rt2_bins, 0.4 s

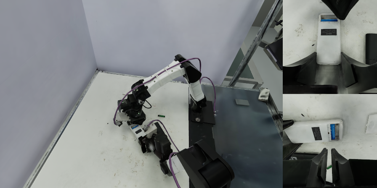R 335 -110 56, 11 10 -99, 63 -77 0, 7. L 291 -34 19, 65 -66 -38, -71 -71 1, 54. Camera 234 381 826, 12 -67 -73, -98 -19 1

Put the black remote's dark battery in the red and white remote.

0 72 81 125 147 104 48 181 128 128 128 128 128 129 198
